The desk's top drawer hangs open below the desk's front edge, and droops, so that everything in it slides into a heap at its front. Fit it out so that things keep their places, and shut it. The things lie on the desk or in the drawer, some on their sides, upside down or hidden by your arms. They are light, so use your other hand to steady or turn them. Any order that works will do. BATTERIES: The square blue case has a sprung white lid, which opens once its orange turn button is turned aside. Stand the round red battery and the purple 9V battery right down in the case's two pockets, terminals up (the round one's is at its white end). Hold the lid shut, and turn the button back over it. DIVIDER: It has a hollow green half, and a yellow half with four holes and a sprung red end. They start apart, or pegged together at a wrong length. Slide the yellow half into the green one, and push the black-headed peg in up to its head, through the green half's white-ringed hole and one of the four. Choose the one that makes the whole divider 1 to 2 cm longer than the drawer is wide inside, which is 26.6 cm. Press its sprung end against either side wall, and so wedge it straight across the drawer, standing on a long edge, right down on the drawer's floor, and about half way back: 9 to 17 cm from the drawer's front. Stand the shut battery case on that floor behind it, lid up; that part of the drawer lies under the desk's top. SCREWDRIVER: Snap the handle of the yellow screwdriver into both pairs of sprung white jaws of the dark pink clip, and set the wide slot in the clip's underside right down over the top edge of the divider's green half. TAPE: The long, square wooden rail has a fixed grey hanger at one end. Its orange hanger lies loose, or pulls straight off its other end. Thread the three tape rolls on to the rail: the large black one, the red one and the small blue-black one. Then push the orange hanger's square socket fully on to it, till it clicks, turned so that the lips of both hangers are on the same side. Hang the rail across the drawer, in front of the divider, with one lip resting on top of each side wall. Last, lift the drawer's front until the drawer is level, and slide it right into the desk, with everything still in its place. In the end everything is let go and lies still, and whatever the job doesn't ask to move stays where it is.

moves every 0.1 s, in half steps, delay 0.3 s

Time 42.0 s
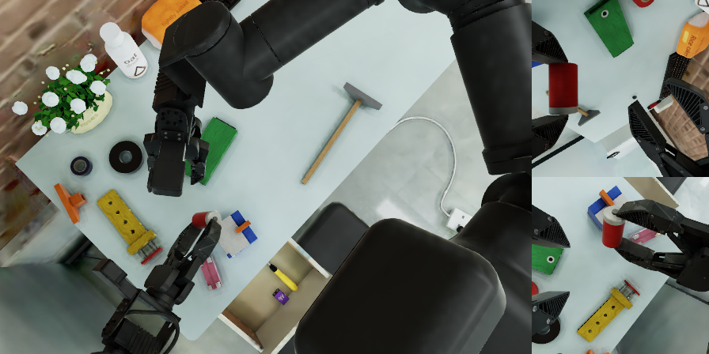C580 R453696283483593468401486510052e543608330 L469708263543537582567426498061e456659133

L544520466513518530490
R507524483500510500483 L540520469511516524490e519488479
R511546464502522501483 L536520471510514518490e517494485
R521558449502524501487 L527516477510512518490
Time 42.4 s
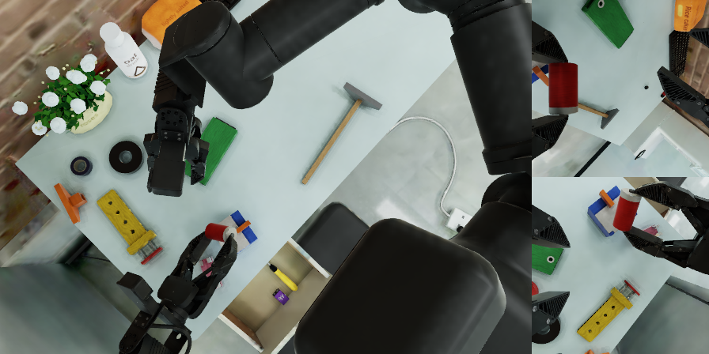C580 R453696283483593468401486510052e542609330 L476711257545539580581445481061e458654128

R523556450502526501495 L529520474510514521490
R523556450500528500500 L532522473511516524490
R520546456500522500500 L530520477508512517490
R523544458498526499500 L531528475508514520490
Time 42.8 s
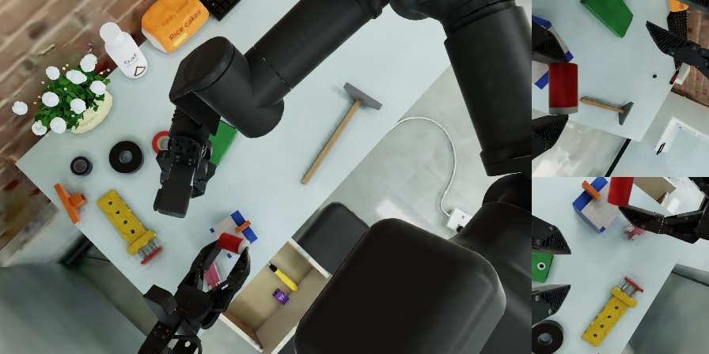C580 R455705277477593473405484525036e541612330 L482715251547540579587461468061e461651124

R524546460497536498500e492584487 L535536468513518528490
R538538460492538495500e507596490 L540542464513518528490
R549528463487536494500 L540544464513518528490
R558520474487534494500 L535544468513516528490
